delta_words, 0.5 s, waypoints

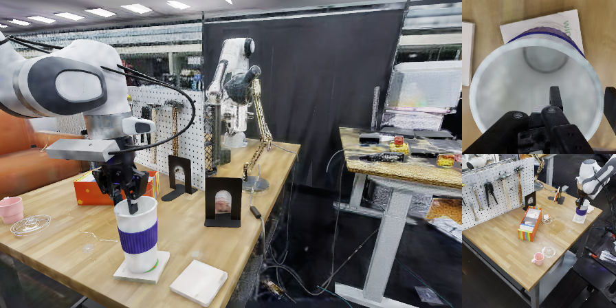R -236 281 467, 7 100 -2, -94 7 32, 38. Camera 438, 1 30 95, 100 -3 0

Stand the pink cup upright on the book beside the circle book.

R left 26 up 60 away 8 ccw 2 open 1
